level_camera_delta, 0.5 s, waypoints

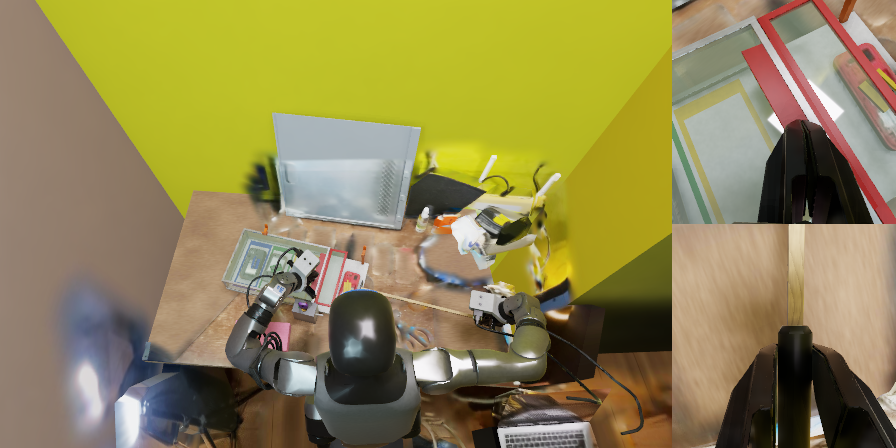R 370 1093 327, -34 93 9, 29 1 96, 18. L -83 1079 457, 49 72 49, 72 -1 -70, 0. Camera 1156, -2 87 50, 100 2 0

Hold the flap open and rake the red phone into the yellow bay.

R493500502499500494482 L498504498499500501500
